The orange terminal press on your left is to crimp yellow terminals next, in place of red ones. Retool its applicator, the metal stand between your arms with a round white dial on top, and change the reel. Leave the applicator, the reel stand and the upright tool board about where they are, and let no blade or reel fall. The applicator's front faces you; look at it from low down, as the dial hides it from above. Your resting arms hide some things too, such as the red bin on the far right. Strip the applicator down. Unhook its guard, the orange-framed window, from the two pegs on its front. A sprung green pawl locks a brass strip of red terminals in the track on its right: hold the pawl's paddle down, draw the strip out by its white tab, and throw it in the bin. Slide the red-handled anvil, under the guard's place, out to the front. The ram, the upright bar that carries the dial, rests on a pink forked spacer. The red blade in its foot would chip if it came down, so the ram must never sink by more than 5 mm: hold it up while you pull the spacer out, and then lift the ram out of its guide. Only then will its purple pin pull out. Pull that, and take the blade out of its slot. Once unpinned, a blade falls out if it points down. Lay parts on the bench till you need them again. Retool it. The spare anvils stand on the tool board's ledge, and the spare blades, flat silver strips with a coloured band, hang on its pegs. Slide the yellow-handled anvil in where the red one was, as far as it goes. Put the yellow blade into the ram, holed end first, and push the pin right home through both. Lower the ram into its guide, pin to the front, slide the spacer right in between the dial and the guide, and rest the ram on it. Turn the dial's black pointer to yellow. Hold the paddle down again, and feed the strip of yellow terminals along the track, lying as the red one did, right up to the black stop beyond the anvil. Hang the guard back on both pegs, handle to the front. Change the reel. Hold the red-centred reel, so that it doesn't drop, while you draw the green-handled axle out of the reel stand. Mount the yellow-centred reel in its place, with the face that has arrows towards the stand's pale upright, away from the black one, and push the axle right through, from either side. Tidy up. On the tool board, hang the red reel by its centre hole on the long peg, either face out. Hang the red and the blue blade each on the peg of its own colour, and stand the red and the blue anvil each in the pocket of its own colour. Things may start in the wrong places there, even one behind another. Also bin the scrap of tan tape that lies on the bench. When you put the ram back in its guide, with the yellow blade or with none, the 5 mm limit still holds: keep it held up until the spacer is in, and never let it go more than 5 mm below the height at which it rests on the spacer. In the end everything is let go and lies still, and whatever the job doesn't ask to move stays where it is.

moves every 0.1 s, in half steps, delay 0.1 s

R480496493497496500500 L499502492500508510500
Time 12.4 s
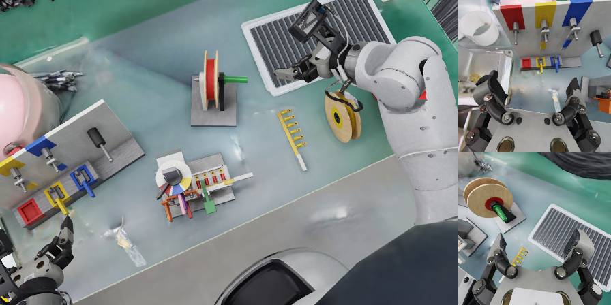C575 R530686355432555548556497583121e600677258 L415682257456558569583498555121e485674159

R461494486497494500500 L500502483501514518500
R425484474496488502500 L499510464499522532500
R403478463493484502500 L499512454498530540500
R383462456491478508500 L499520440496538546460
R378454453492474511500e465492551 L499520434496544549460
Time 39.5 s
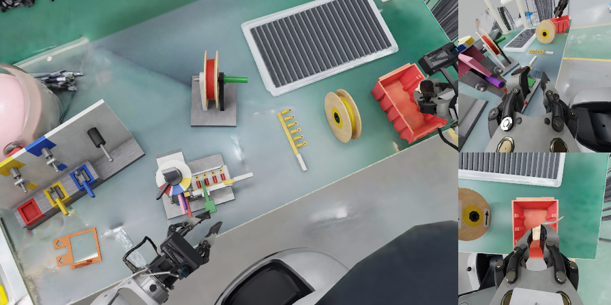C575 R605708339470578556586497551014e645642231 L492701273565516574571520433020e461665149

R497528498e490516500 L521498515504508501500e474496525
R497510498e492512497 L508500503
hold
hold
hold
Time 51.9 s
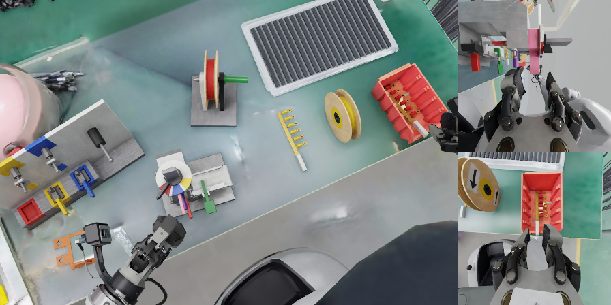C575 R610703320464570562586498551026e635636206 L483678264559501581498400503041e444651142

R450468528513496509500
R415464542517494515500
R393462548518490516500
R378462544520488517500e482560531
R374464539520486517500e478562533
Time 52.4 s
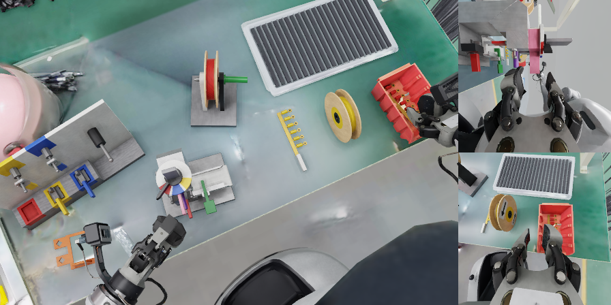C575 R592695329454558568583500556026e634642210 L483678264559501581498400503041e444651142

R371462529517484515500
R372464522515482513500
R370464508511478513500
R368466500509476512500
R371464487507472508500
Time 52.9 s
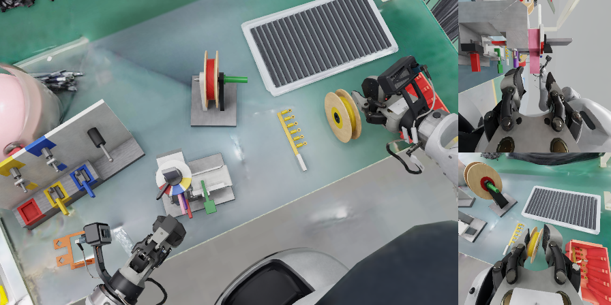C575 R560686334438543565573502568026e631654220 L483678264559501581498400503041e444651142

R371464477505468506500
R376464463502464504500
R380466454500462503500e487530568
R386464443499460502500e485528571
R387462437498460503500
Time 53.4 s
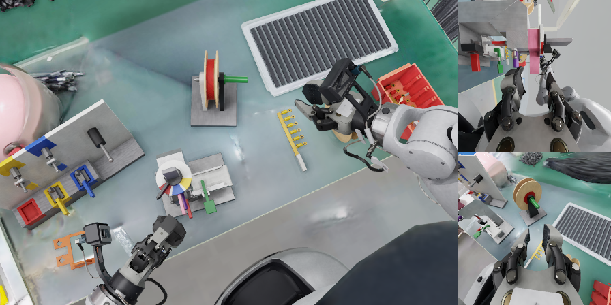C575 R530678324420540544550505587026e629661237 L483678264559501581498400503041e444651142

R392464428497456500500
R397466424497454498500
R401464422501452496500
R404464422502450494500
R405462423507450490500
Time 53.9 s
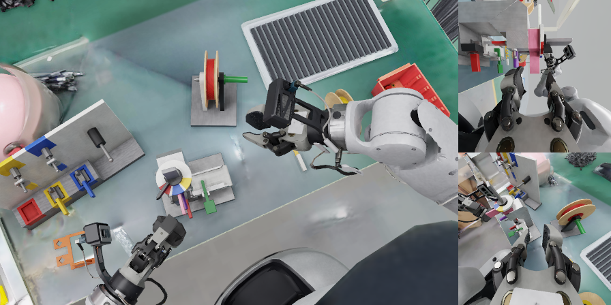C575 R504670304410542508512508599026e623666259 L483678264559501581498400503041e444651142

R408460430513450489500
R417462444516456489500
R426466458518462489500
R443472470516470489500
R457476478513478492500
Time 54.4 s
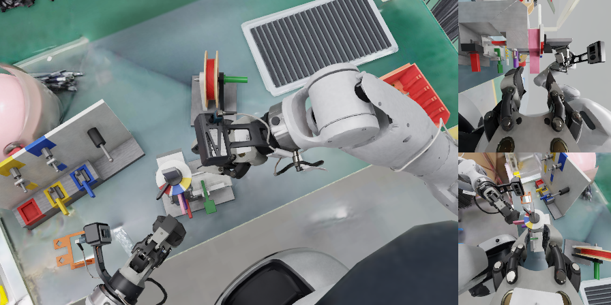C575 R486664288418553478474499597026e604666285 L483678264559501581498400503041e444651142

R476486489508490496500e472478539
R490492497e496484522
R499502504
R500502503
hold
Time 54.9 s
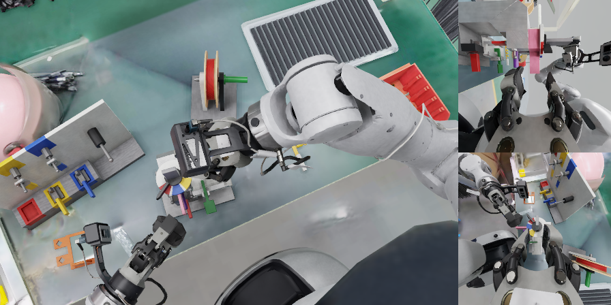C575 R482661286421556475467496594026e596663292 L483678264559501581498400503041e444651142

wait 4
R490510500
R480516497
R470520490 L509502514
R465520487e486498505 L516504529
R468520486e490496507 L524502535
R476520492 L523502532
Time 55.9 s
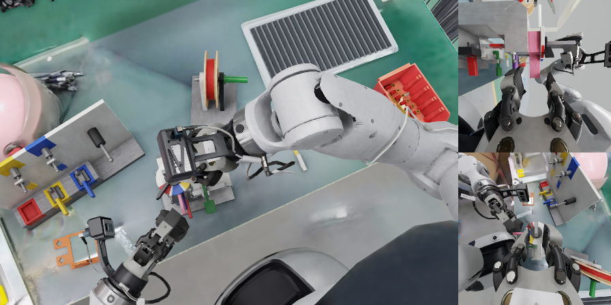C575 R476665285421556475468496595026e594663292 L484678268559501581498400503041e445653145

R486510495499498502474 L516500519500500497460
R494502495499498502474 L505502506500500497460
R497500498499500502485 L500504500500500500471
R497500498500500500494 L501504498500500500477
R498500499500500500494 L503504500500500500477
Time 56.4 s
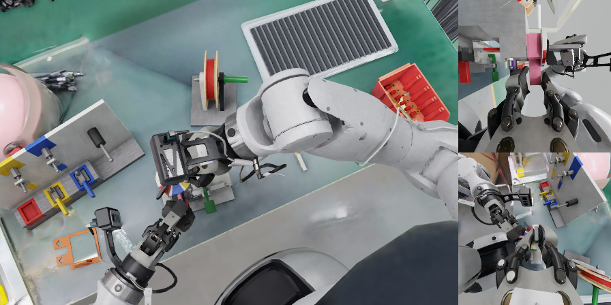C575 R474667284421556475467496594007e593663292 L487678271559500581497400503023e446655147

R498500499500500500494 L503502500500500500477
R498494499 L501502498
R498490499 L501502498
R498490499 L503502492
R498494496 L505502486
R497496498 L511502468
R498496499e506492509 L514502453
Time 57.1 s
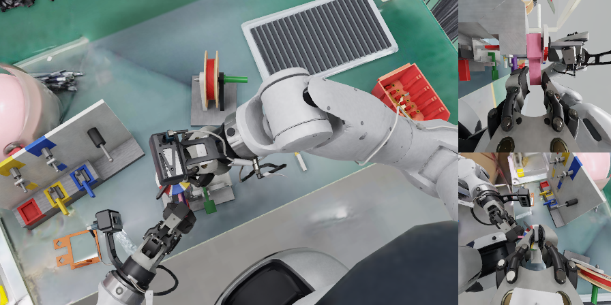C575 R474667284421557475467496594007e592663293 L487678269559500581497400503023e446654146

R498496499e507490510 L517502443
L519502440
L517512436492504511490
L515524432486508522490
L497538443483512533490
